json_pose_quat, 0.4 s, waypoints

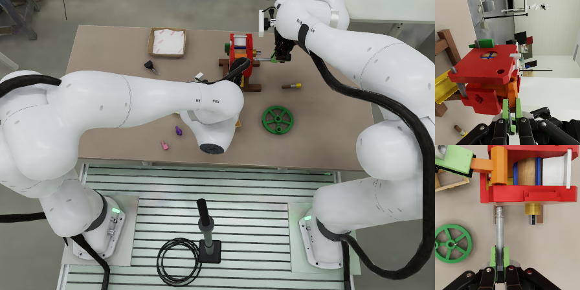R 492 -194 188, -1 26 -97, 100 3 0, 10. L 446 -78 201, 95 -23 -19, 19 0 98, 12. Camera -204 -17 1076, 38 0 -92, 4 -100 1
{"right": {"position": [0.492, -0.194, 0.188], "rotation": [0.093, -0.689, -0.713, -0.090], "gripper": 0.010}, "left": {"position": [0.446, -0.078, 0.201], "rotation": [0.510, 0.595, 0.491, 0.382], "gripper": 0.012}}

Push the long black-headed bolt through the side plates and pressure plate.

{"right": {"position": [0.492, -0.194, 0.187], "gripper": 0.000}, "left": {"position": [0.447, -0.077, 0.191], "rotation": [0.510, 0.595, 0.491, 0.381], "gripper": 0.000}}
